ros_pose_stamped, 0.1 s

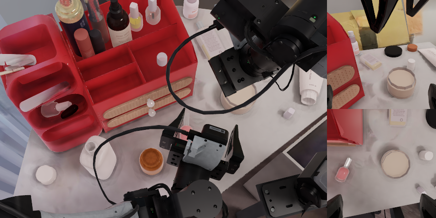R 223 -181 217, 29 3 -96, 22 -98 3, 80. L 152 -107 166, 85 -51 -15, -52 -85 -4, 98. Camera -39 24 829, 34 -8 -94, -23 -97 0
right_pose: {position: {x: 0.2227, y: -0.1810, z: 0.2172}, orientation: {x: 0.983, y: 0.111, z: 0.147, w: 0.001}}
right_gripper: {position: 0.0797}
left_pose: {position: {x: 0.1518, y: -0.1068, z: 0.1661}, orientation: {x: 0.726, y: -0.219, z: 0.631, w: 0.162}}
left_gripper: {position: 0.0982}

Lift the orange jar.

right_pose: {position: {x: 0.2169, y: -0.1607, z: 0.2055}, orientation: {x: 0.984, y: 0.105, z: 0.146, w: 0.005}}
right_gripper: {position: 0.0781}
left_pose: {position: {x: 0.1313, y: -0.1157, z: 0.1432}, orientation: {x: 0.716, y: -0.242, z: 0.635, w: 0.160}}
